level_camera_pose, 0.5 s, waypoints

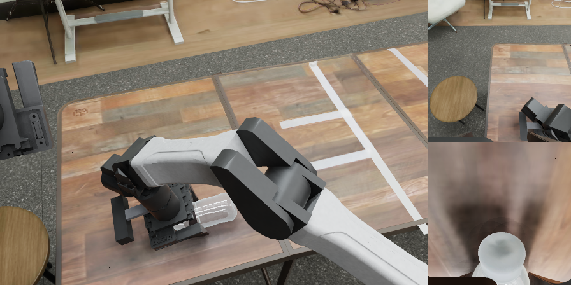R -30 701 399, 24 96 13, -27 -6 96, 74. L -255 360 304, -20 67 72, 96 -1 28, 74. Camera 716, 0 76 66, 100 0 0
R493675350524596513473494596074 L436590326480567572596499528074

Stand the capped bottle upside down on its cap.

R493660348525596513474494596074
